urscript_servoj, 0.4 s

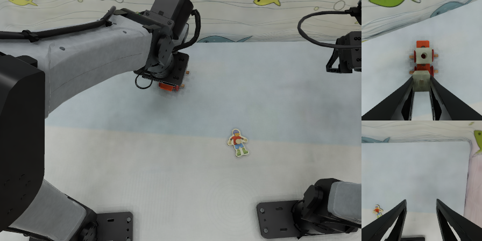R joints -22 81 66 -60 -6 -19, 282 -323 146, 29 -1 -96, -3 -100 0, 58. L joints -31 97 61 -31 -5 -10, 335 46 69, 38 -13 -91, -34 -94 -1, 29. Camera -8 50 574, 40 -5 -92, -7 -100 3
servoj([-0.3809, 1.4122, 1.1569, -1.0404, -0.1045, -0.3376]) # right
rq_move(105) # right
servoj([-0.5374, 1.6872, 1.0703, -0.5426, -0.0843, -0.1683]) # left
rq_move(180) # left

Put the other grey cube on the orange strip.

rq_move(103) # right
servoj([-0.5429, 1.7084, 1.0720, -0.5128, -0.0747, -0.1788]) # left
rq_move(199) # left
